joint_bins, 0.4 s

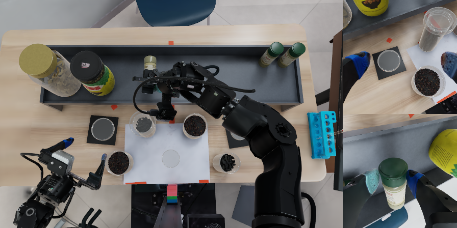R joints 66 13 -77 64 -73 39 46, 373 53 184, 19 47 -86, 2 87 49, 36. L joints 64 -41 -29 120 -38 -23 3, 200 223 204, 78 -39 -50, -45 -89 0, 94. Camera 153 -7 848, 20 0 -98, -3 -100 -1

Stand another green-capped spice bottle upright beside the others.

94 163 171 171 153 136 92 53 128 128 128 128 128 128 128 255
